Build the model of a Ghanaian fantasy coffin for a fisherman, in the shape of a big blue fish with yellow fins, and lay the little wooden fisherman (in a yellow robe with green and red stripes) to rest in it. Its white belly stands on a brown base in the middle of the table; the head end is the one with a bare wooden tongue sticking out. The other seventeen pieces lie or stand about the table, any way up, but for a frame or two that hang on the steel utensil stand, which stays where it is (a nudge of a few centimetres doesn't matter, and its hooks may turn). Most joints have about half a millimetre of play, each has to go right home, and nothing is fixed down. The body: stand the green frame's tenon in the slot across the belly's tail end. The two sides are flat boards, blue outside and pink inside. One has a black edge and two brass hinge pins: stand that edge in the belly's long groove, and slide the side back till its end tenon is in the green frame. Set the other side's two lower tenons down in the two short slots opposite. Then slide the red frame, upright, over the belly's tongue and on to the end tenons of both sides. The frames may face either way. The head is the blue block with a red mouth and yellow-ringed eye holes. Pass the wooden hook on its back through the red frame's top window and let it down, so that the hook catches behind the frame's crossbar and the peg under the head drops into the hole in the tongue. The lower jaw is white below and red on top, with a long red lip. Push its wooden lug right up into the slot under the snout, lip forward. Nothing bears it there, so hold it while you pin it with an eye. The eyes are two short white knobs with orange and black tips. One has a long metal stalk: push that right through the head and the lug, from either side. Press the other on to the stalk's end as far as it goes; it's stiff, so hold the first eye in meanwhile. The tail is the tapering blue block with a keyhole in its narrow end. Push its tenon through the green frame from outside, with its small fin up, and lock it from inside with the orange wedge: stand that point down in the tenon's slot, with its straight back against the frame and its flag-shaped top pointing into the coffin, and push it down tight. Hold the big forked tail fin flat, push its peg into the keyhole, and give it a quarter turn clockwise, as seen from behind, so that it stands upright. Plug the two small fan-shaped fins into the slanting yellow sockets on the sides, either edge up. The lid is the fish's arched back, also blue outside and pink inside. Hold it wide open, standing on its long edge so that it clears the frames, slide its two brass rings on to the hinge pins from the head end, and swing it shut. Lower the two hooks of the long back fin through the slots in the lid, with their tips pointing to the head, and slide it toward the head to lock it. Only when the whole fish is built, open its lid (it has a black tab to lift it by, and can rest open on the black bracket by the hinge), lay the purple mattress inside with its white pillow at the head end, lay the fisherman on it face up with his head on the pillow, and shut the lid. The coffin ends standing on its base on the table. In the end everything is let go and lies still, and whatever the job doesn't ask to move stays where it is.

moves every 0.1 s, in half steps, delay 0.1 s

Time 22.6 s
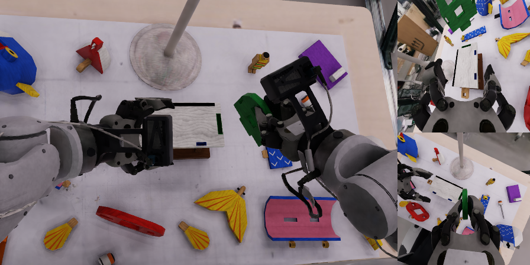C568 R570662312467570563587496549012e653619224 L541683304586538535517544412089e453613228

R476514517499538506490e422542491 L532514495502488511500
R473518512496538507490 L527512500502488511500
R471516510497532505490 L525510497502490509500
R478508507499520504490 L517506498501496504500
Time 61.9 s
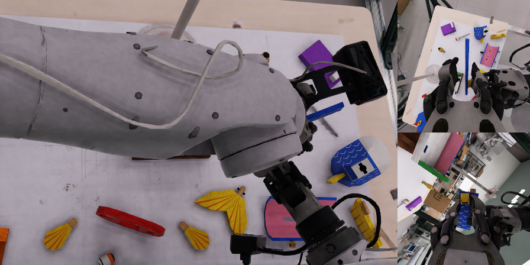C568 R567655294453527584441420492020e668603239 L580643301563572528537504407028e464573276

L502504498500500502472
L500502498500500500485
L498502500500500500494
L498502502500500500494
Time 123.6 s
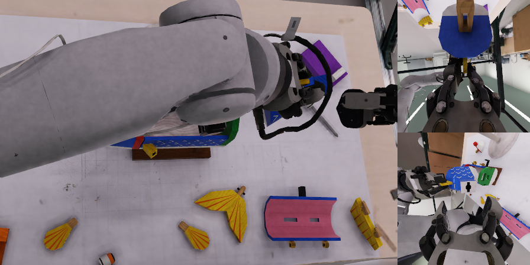C568 R590641307412545512547586522089e668606225 L576633311573563524477489597007e457594261

R522572474490506498500 L546550512491504514494
R512544482494504501500 L529528508494502509494
R507546485494504499500 L523532507496502507494
R508560483494506499500 L529548508495502511494
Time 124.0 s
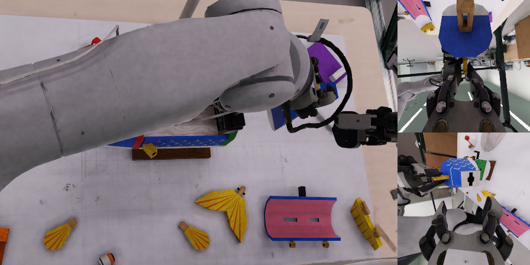C568 R594653303412547512548586516089e667607220 L585642313568571519480492598007e470595267

R510574475490506500500 L537558510493504513494
R504546482492504500500 L523534507496502507494
R505540489494504499500 L517540508496502509494
R508550490496504499500 L521556509493504513494
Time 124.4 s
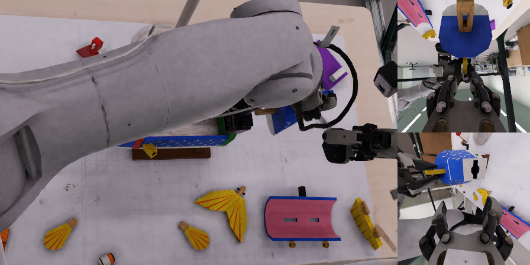C568 R596663300413548513549586511089e666609219 L590651315563576515483494598007e480596270

R509558486494504501500 L523564507493504515494
R504534491494504501500 L515564507495504515494
R500510498 L509562506495504515494e556508496
L505554507495504513494e548508494
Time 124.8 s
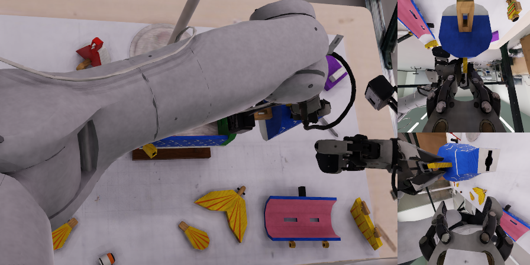C568 R597671298414549513550586507089e664610218 L594664316555583509487497599007e490596271

L505536503494502507494
L499528504497500505494
L496528501499502506494
L494526499499502506494
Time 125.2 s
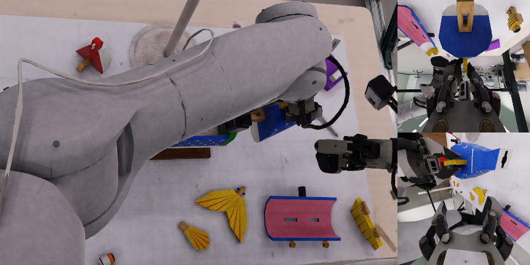C568 R597671298414549513550586507089e664610218 L594671317551586506489499599007e498597270

L496522499497502505494
L496516499
L492508500
L488502499
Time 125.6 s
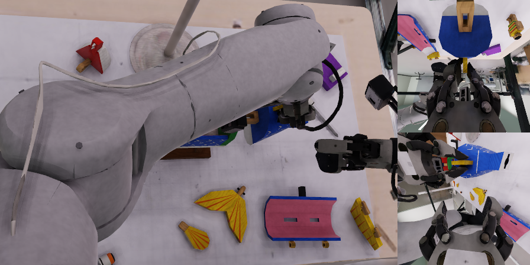C568 R597671298414549513550586507089e664610218 L594675317548588504491500600007e500597270

L484502499
L486502497
L492502498
hold
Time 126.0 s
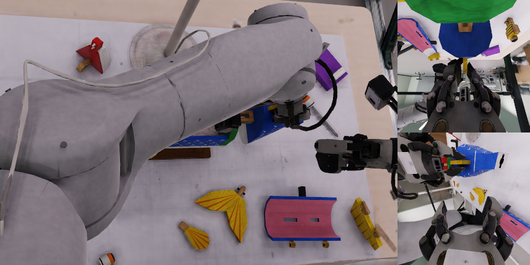C568 R597671298414549513550586507089e664610218 L591675317548588504491500600007e498597270

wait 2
L495502497
L489502494498498502494
L493502496
hold
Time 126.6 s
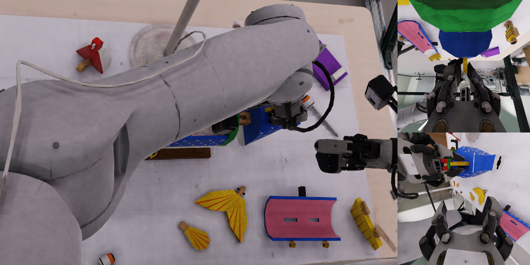C568 R597671298414549513550586507089e664610218 L590675316547588504490501600007e496598270

L494498501
L488498499
L484500500
L484500500
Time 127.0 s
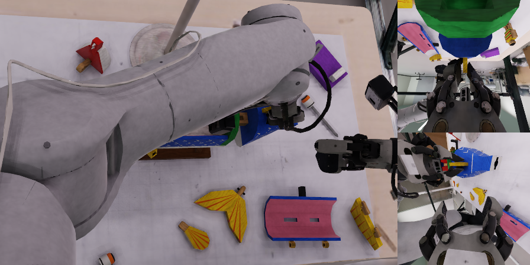C568 R597671298414549513550586507089e664610218 L588675316547588504491501600007e495598270

L482500500
L482502500
L488502499
L486502499
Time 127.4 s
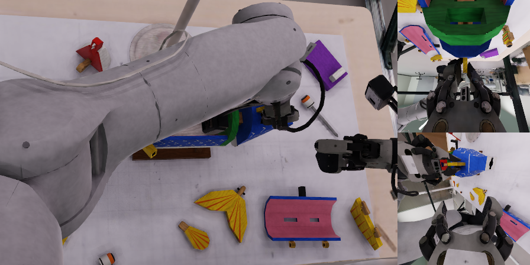C568 R597671298414549513550586507089e664610218 L586675316548588504491501600007e492598270

L484502499
L488502499
L494502501
L496502501
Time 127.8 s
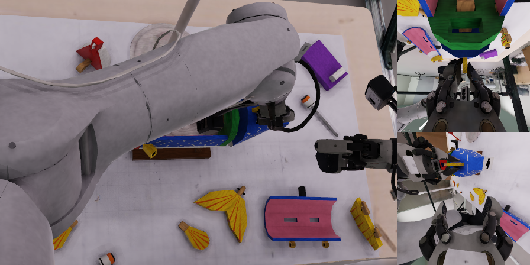C568 R597671298414549513550586507089e664610218 L584675315548588504491501600007e490598270

L496502501
L496502501
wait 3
L492502498
L488502497
L486502499
L486500499
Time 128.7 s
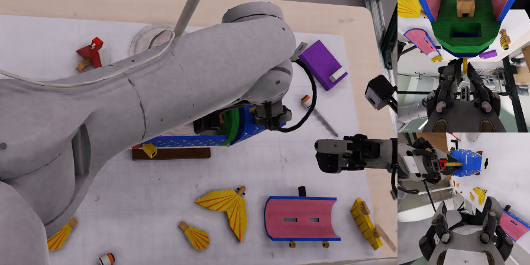C568 R597671298414549513550586507089e664610218 L582675315548588504490501600007e488598270

L486502499
L486502499
L492502498
L494502501
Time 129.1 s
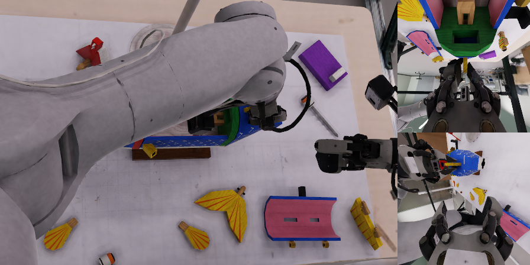C568 R597671298414549513550586507089e664610218 L580675315548588504490501600007e486598269

L496502501
L496502501
L496502501
L496502501
L496502499
L496502499
L498502502
L498502502
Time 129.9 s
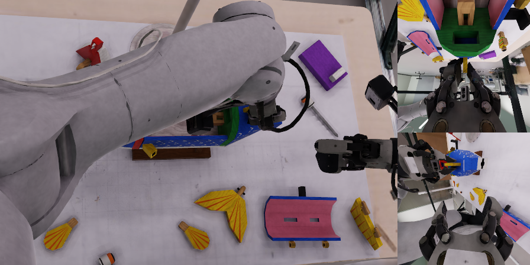C568 R597671298414549513550586507089e664610218 L580674315548588504490501600007e485598269

L498504500
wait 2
L498502502500500502516
L498502502500500502516
L500502500500500500512
L501502496
L501502496
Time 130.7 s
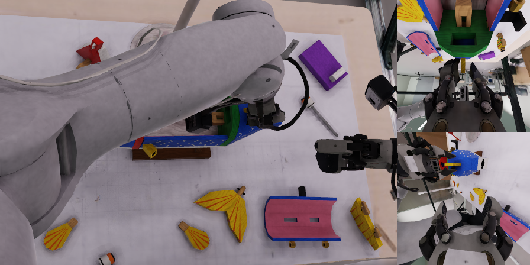C568 R597671298414549513550586507089e664610218 L579674316547588504490501599021e485598269

L503502495
L503502495
R494474507511494498460 L495490495
R489448512521490496460 L489478494
R488432518528488494460 L488472497
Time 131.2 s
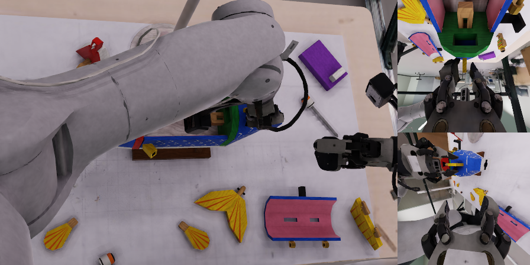C568 R596670298414548513550586509077e664610218 L579674315547588504490501600021e485598269

R486432517526488493474 L493470503
R486438515524488495486 L500470502
R486440517524488495495 L500472502
R483436521524488495500 L500470500
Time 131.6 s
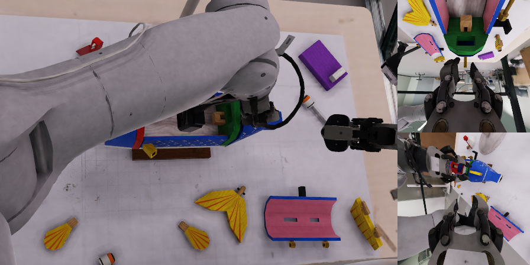C568 R593655302414549515551580530033e667607219 L575670314546589503490501599021e480597270

R483434523523490497500 L500470502
R482434525526488495500 L493476496500496498514
R480434524528488494500 L484480490498490500514
R483444521524490495500 L486484489498492500508
